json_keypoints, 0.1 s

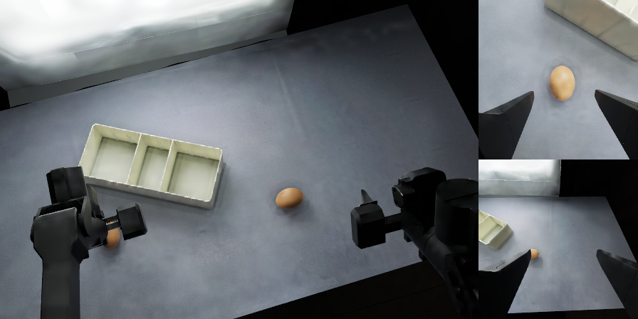R 353 -256 274, 74 -1 -67, -1 -100 1, 86. L 454 246 70, 17 0 -99, 4 -100 1, 79. Camera 225 29 974, 32 -9 -94, -26 -97 0
{"right": {"points": [263.7, -253.9, 355.0, 353.2, -202.5, 274.0, 351.9, -308.5, 274.8]}, "left": {"points": [433.4, 245.7, 188.5, 455.9, 196.1, 70.7, 451.8, 294.9, 69.8]}}

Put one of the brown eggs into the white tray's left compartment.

{"right": {"points": [263.6, -253.9, 354.9, 353.1, -202.5, 274.0, 351.8, -308.5, 274.7]}, "left": {"points": [436.8, 247.1, 175.9, 458.2, 201.4, 57.9, 453.6, 292.1, 56.9]}}
